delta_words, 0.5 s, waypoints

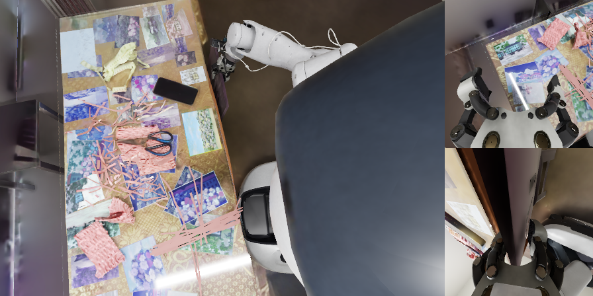R -22 920 589, -40 91 -7, 90 41 17, 38. L -213 694 -355, -79 59 17, 23 2 97, 121. Camera 891, 0 96 28, 100 0 0

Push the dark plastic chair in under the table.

R right 10 up 40 away 1 tipright 2 open 3
